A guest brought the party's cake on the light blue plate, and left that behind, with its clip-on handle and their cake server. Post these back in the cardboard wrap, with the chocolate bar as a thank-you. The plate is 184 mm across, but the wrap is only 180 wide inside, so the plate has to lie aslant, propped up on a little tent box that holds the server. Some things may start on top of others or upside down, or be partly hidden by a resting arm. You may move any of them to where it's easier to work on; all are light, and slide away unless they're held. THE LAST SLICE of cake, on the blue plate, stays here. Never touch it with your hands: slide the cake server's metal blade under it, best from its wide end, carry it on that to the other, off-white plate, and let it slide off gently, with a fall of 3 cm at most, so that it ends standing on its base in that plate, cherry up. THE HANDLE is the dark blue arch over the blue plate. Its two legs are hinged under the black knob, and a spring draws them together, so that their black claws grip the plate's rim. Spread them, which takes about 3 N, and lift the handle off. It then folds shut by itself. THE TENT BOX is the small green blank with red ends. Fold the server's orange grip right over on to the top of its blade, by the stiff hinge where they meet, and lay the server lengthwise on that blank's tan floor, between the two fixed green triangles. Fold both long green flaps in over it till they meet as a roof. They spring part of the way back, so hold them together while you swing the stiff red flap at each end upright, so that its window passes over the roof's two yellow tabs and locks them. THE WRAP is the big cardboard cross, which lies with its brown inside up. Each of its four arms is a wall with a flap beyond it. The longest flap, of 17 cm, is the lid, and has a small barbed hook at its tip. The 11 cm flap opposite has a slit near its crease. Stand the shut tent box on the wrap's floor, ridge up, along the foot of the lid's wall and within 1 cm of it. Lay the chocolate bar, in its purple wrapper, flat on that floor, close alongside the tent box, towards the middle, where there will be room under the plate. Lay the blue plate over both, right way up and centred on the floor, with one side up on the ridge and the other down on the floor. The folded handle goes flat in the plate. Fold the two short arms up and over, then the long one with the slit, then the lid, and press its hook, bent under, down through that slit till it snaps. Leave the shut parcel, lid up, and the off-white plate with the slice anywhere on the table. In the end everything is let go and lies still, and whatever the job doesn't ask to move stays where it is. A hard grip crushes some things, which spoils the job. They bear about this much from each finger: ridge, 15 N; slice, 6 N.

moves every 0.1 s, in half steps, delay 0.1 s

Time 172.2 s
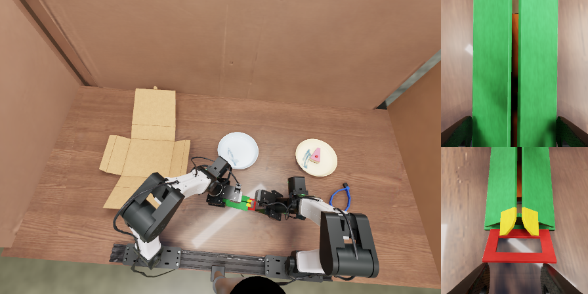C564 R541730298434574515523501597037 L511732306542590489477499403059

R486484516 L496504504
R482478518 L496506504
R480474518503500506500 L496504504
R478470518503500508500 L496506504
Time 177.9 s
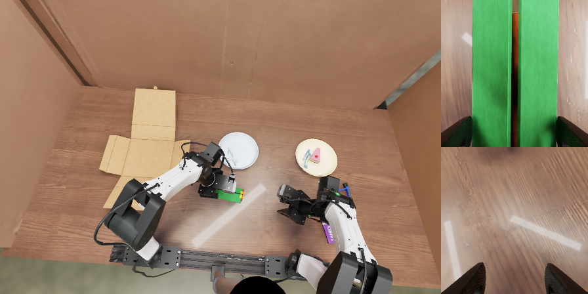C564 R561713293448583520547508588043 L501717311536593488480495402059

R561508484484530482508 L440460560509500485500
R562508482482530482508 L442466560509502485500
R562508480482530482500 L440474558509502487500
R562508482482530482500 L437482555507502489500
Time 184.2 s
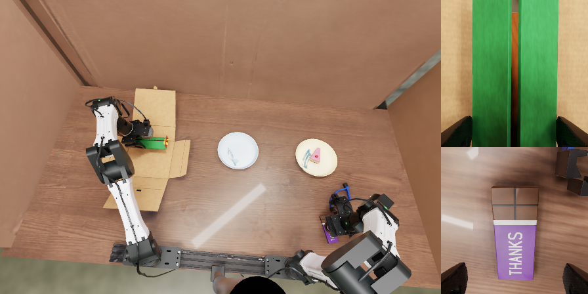C564 R612721277500600500599500514068 L421723366541591496495498400059

R499530494 L510526499
R497534492498500502493 L510528497
R497532490498500502493 L510522499
R499526492500500500495 L510518499
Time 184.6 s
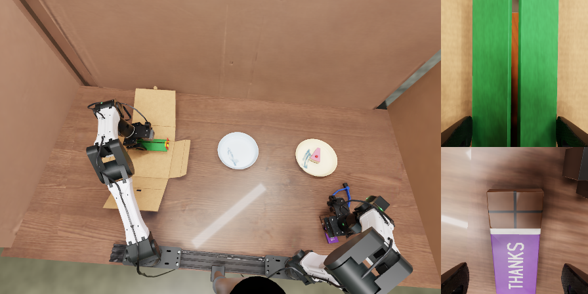C564 R612726276500600500599500514064 L421728365542591496495498400059

R499522494500498500495 L510510501
R499518494500498502495 L510508499
R501516494 L510506499
R501516494 L510506499
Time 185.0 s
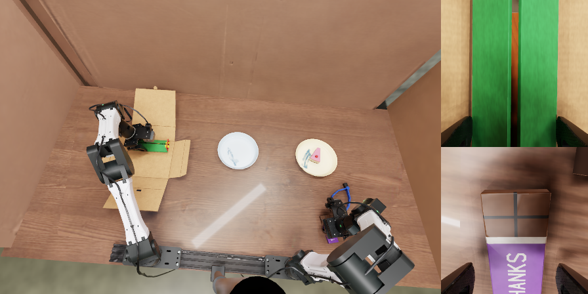C564 R612730275500600500599500513058 L421730365542591496495498400059

R500514496 L510504499
R498512498 L510500501
R500508498 L508498503
L508498503
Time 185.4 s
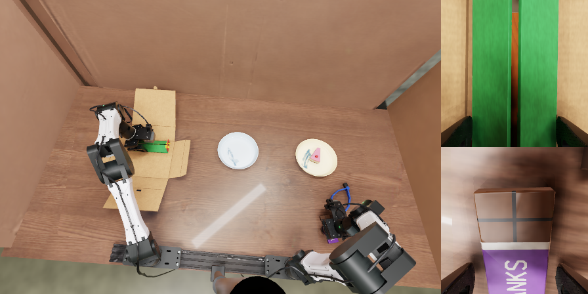C564 R612733275500600500599500513058 L422731365542591496495498400059

L508498503
L509498505
L508498503
L508498503
L508498503
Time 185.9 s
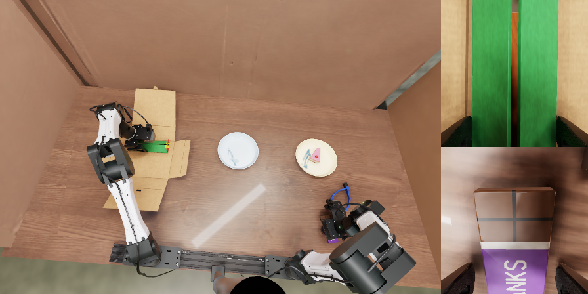C564 R612733275500600500599500514058 L422731365542591496495498400059

L508498503
L508498503
L508498503
L508498503
L508498503
L508498503
L508498501
L508498501
L508498501
L506498501
L506498501
L506498501
L506498501
L506498501
L508498501
L506498501
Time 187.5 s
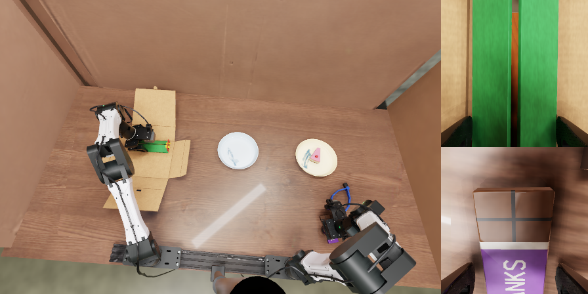C564 R612733275500600500599500514058 L422731365542590496495498400059

L504496500
L504496500
L504496500
L504494500
L502494500
R498502500500498500494 L502494500
R498502500500498500494 L502494502
R496502498498498502483 L504496502502500500514
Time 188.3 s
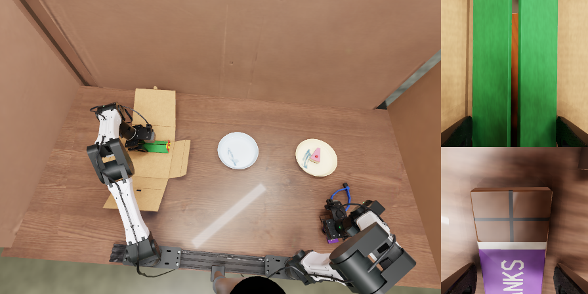C564 R613733275501600500599499514054 L422731365543590496495498400059

R494500499498498504485 L504496502
R494500499498498504484 L502494500502500500505
R494500499500498502490 L500496500
R496494498500498502491 L500490502
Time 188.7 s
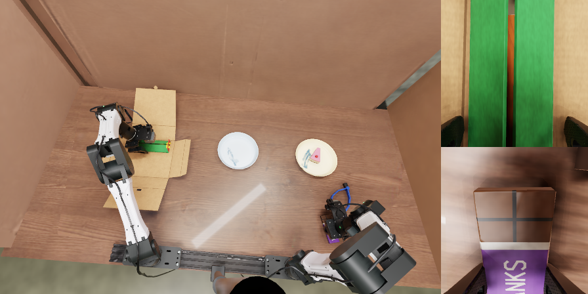C564 R613733275501600500599499514040 L422731365544590497495498400071

R494488499500498504491 L498482504
R494458499 L499472506
R496428502 L497462510
R511418513506498495490 L495462513
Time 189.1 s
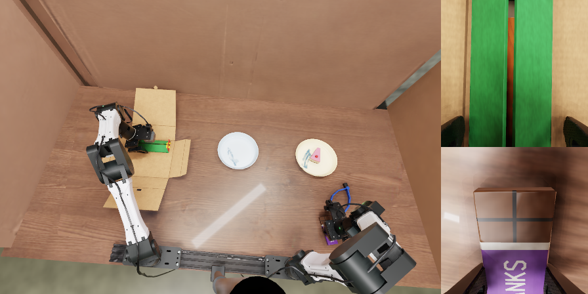C564 R610731272496600497599504514039 L422730365544590496496498400070

R516410537513494487490 L497440510
R494410541511490489490 L499418506
R467426548509482491490 L500414502
R452444559511474491490 L504422500506502503500
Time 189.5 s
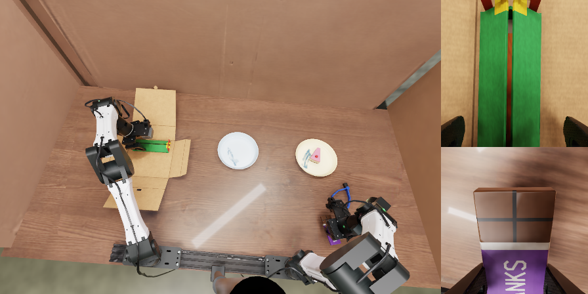C564 R608721274496600496598504518039 L422722365544589495496497400070

R447460556511476493490 L508430495506502503500
R439466552509476493490 L510426495511500509500
R433472551508478495490 L515422488514500515500
R425476548506476497490 L520424480512500519500
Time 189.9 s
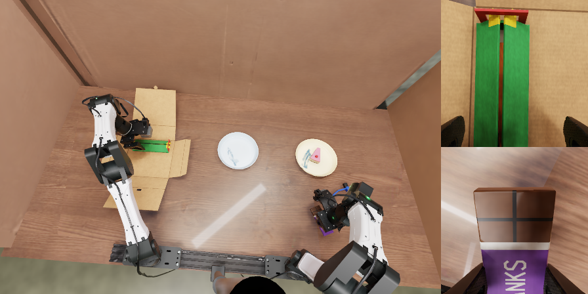C564 R598717282500600498594501535039 L423717362545589494495496400070

R449480531506488497490 L516440484506500517500
R447478532506488499490 L520456478504498518500
R439478536508484499490 L521468468502498518500
R424476546508478499490 L526464457502496520500
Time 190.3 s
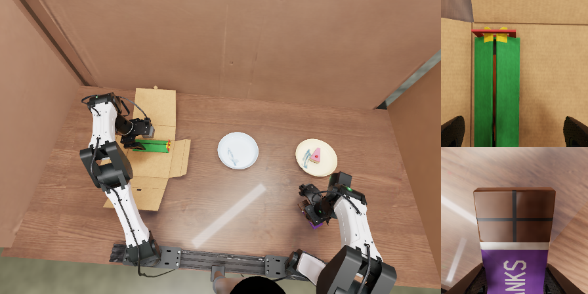C564 R588716287500600498588501547039 L426711359540592496495498400070

R448476538508486499490 L517460472504498518500
R446476540508486499490 L517458472504496520500
R438476547508484499490 L519464468504496522500
R423476552506478499490 L526464457502496522500
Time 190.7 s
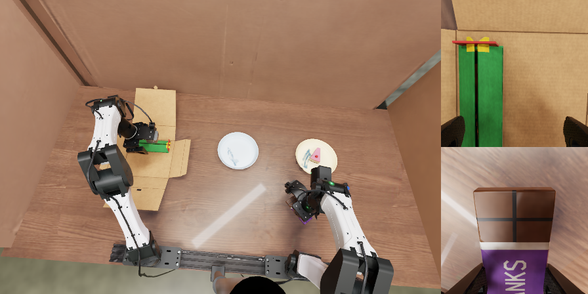C564 R578716291500600498581501558039 L430709353534594496496498400070

R419478551506476499490 L528460457504496524500
R419478551508476501490 L524460457506496523500
R419480549508476501490 L522464458504496524500
R416480547508476501490 L516468464504494520500
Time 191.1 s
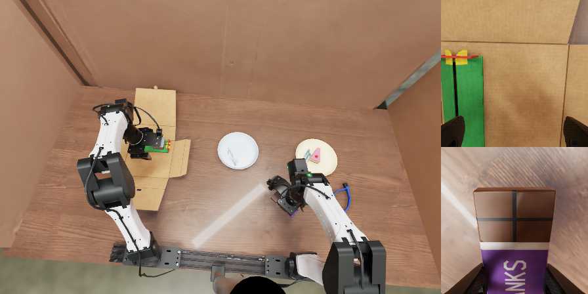C564 R565716296501600497570501571039 L435706346527596497496498400070

R413480549508476501490 L513472471504494520500
R410482547508476501490 L511474475504494518500
R438482539508484501490 L506476483506496516500
R437482537508484503490 L503478490505496512500
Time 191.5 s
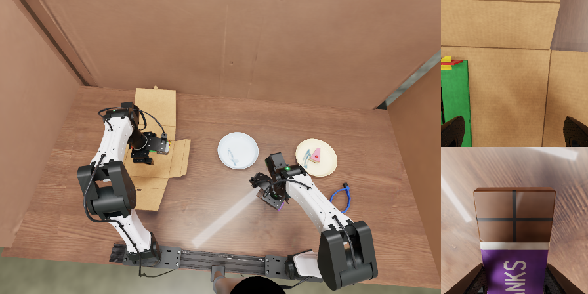C564 R552716301501600497558502582039 L438704341521598496497497400070

R427482538508480503490 L501480492505496512500
R408484542508474503490 L503480492505498512500
R431484533508482503490 L504478496507498509500
R431484531508482503490 L500478498507498509500
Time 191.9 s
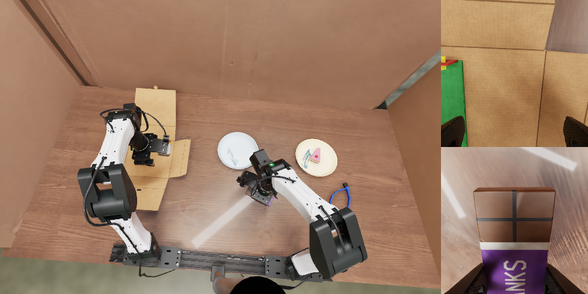C564 R542717305502600497547502588039 L439704339519598496498496400070

R423484532508478503490 L498480500507498507500
R403486534508472503490 L498482500507498507500
R428486525506480503490 L498480500507500507500
R430484525506480503490 L500480498505500508500
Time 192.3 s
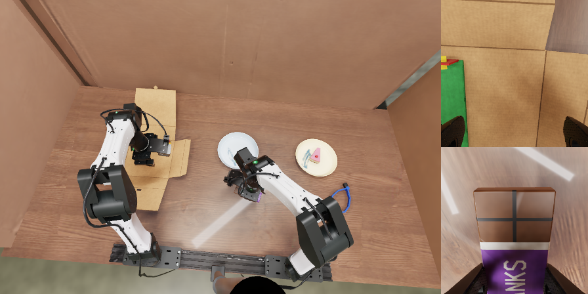C564 R531718308502600498536501593039 L439704339518598497498497400070

R422484528506476503490 L500480500505500508500
R402486528506468503490 L500480500507500507500
R428486519506474503490 L500480502507500507500
R431488517504474504490 L500480500505500508500
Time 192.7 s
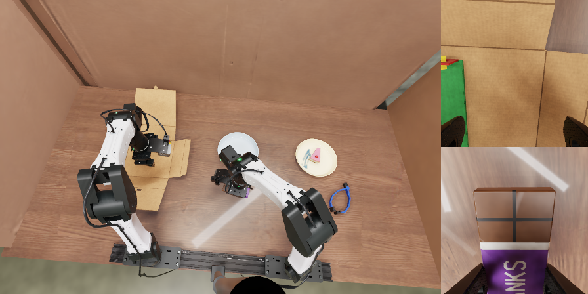C564 R520719311501600500525500597039 L439704339518598497498497400070

R424490520504470504490 L500480500507500507500
R412492523504466504490 L498480500507498505500
R419506516504468502490 L500480500505498506500
R431516513504474504490 L500480500507500505500
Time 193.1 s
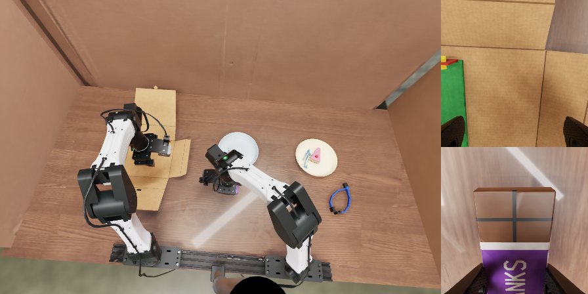C564 R510721314501600500512500599039 L439704339518598497498497400070

R451510511504482504490 L500480500507500505500
R465514510504488504490 L500480500507500505500
R469512511507492505490 L500480500507500505500
R473516511504494504490 L500480500505498506500
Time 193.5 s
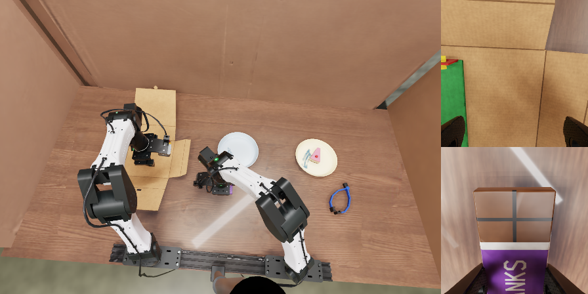C564 R505726315501600499505501600039 L439704339518598497498497400070

R480514502502494502490 L500480500507498505500
R484514500 L500480500507500505500
R484510500502494502490 L500480500505500506500
R489512493 L500480500507500505500
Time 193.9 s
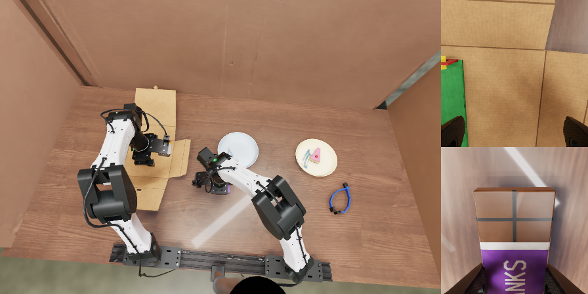C564 R503729316500600501505499600039 L439704339518598497498497400070

R491516491 L498480500507500505500
R491514491 L500480500507500505500
R491512491 L500480500507500505500
R491512491 L498480500507500505500
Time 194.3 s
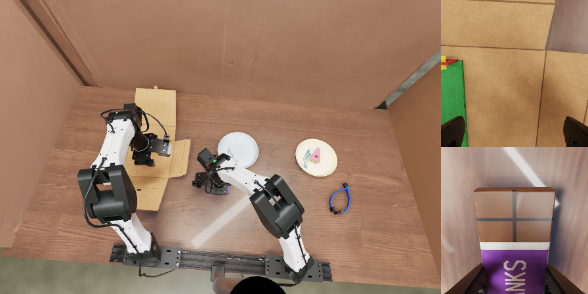C564 R503732316499600501505499600039 L439704339518598497498497400070

R491508491 L498480500507500505500
R491506491 L500480500507500505500
R491506491 L500480500507500505500
R491506491 L500480500507500505500
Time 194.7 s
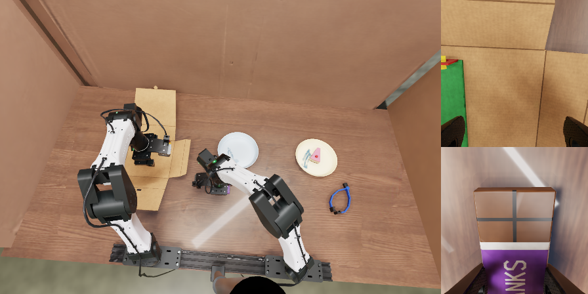C564 R503732316500600501505499600039 L439704339518598497498497400070

R493504491 L500480500507500505500
R493504491 L500480500507500505500
R493506491 L498482500505500506500
R493504491 L498490500
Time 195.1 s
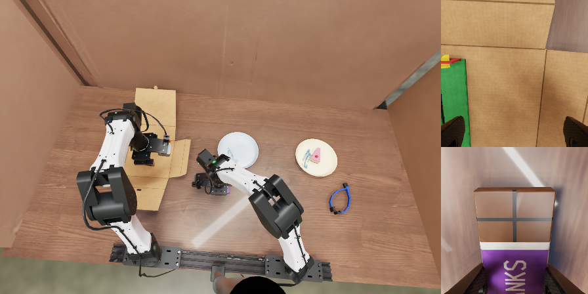C564 R503732316500600502503498600039 L439702339517599499498499400070

R493504491
R493504491
R493504491
R493504491
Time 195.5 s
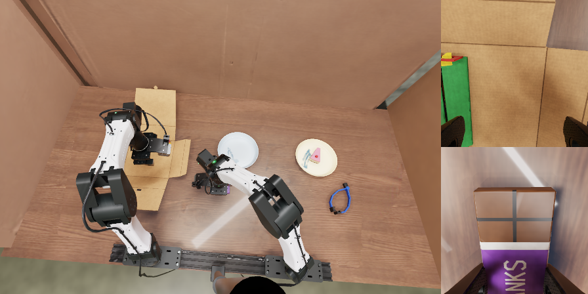C564 R503732316500600502503498600039 L439702339516599499498500400070

R493504491
R493504491
R493504491
R493504493498498500507
R495504492
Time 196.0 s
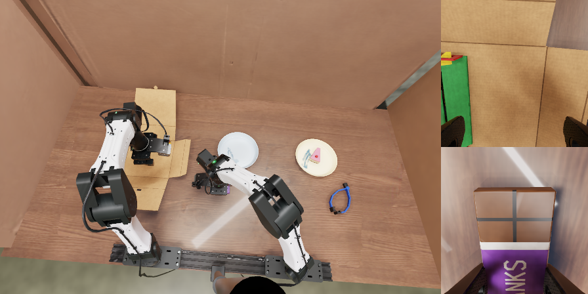C564 R503732316500600502503498600039 L439702339515599499498499400070

R495504494498498500514
R498502496498498500510
R497500494496498500518
R499496494496498500512
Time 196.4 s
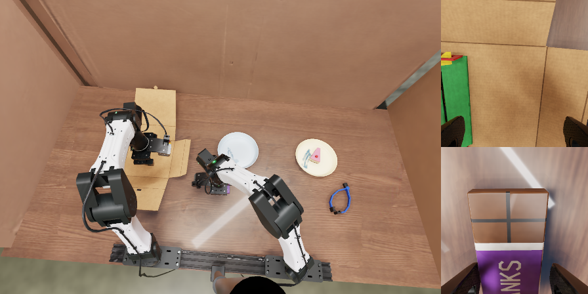C564 R503732317500600503503497600052 L439702339515599499498499400070

R497468494496500500507
R496442496
R500414502
R499392512505502510500
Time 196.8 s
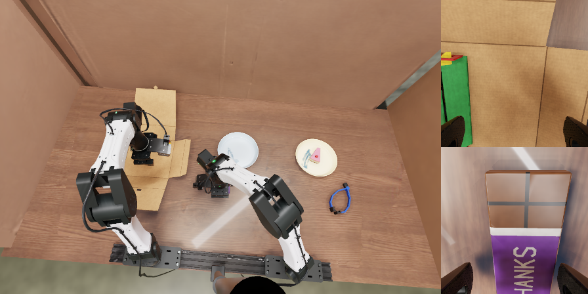C564 R505731315504600499503501600061 L439702339515599499498499400070

R503394512507502511500
R516404516512518515500
R534420519512534515500
R563440510507548511500
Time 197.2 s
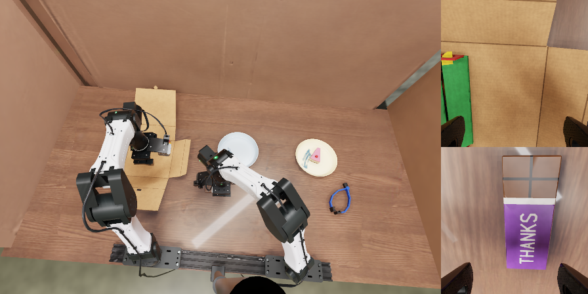C564 R507722314504600499505501600061 L439701339515599500498500400070

R580458500505554508500
R558466498505542506500
R551466503505540508500 L529506491500500502500
R553468505507540507500 L556510482
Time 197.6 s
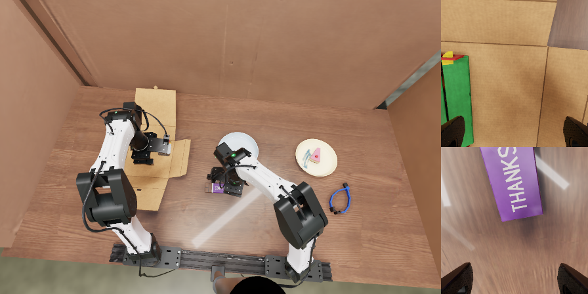C564 R519719314504600498526501597061 L439701339515599500498500400070

R555468502507540507500 L567514471498498504500
R557468502507540507495 L568518459496496504500
R555468502509540507500 L568522457495492507500
R559468502507540507500 L570522455495492507500
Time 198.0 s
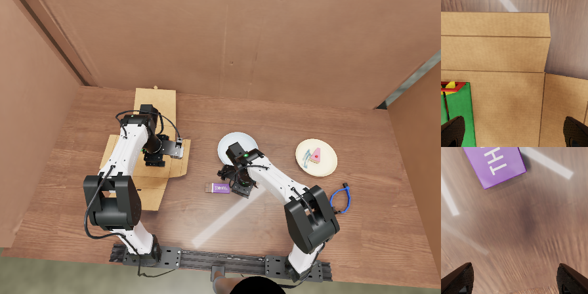C564 R529719313503600498542501591058 L451702337513599501495502400070

R559470504507540505500 L572524456495492507500
R559470504507540505500 L570524457495492507500
R559472502509540505500 L568524457495490507500
R559472502509540505500 L566524457495490507500
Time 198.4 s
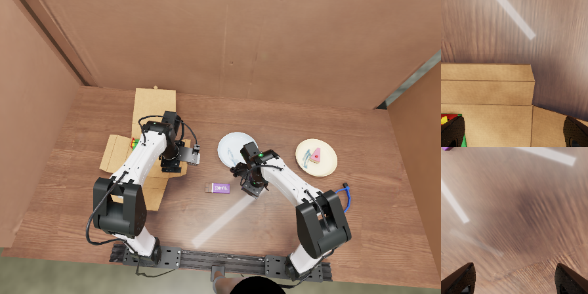C564 R539718312503600497558501581057 L465704332511599501494501400070

R561472502509542505500 L566524457497490508500
R561474502509540505500 L566524457497490508500
R561474502509540505500 L564524457497490508500
R561474502509540505500 L564524459497490508500
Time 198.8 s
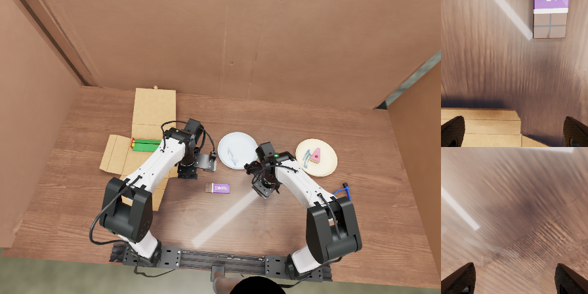C564 R550718311503600497573500568057 L479706327508600501493501400070

R559476502509540505500 L562528459495490509500
R559476502508540503494 L562532459495490511500
R561476502508540503494 L563536463493490511500
R559476502508538503500 L563540469493490511500
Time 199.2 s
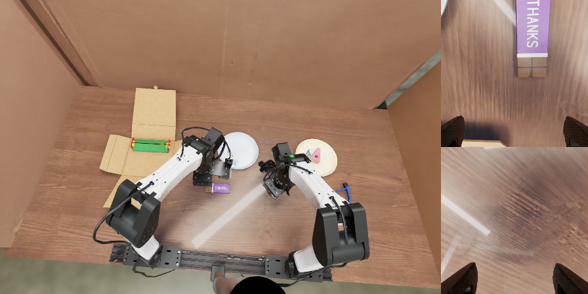C564 R560718311502600496585500553053 L492707321506600501493502400070

R568476499508542503500 L558548478495490511500
R576476498508546503500 L551552485499490508500
R558476500508538503500 L529546491499490508500
R558478500508538501500 L508550497497492508500
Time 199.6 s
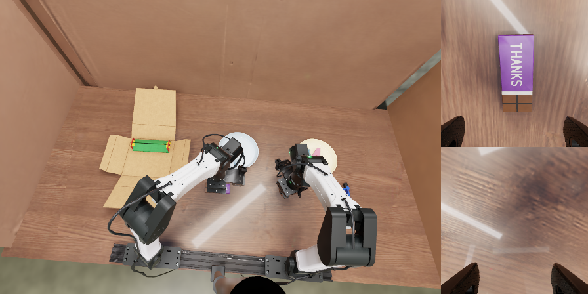C564 R572718310502600496594500534052 L503712317504600501494501400070

R566478499508542501500 L496554500497494506500
R556478500508536501500 L492550499497496506500
R562478500508538501495 L483550490493496509500
R570478501508542501495 L478550486493498511500
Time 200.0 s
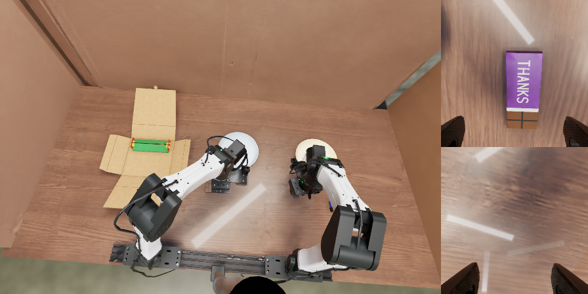C564 R582718309501600496599500517051 L506715318506600503497503400070

R559478502508536499500 L478548486491498511500
R563476506508538499500 L478544484491498511500
R571476509508542499500 L478538484491498511500
R564476514508536499500 L478536486493498511500
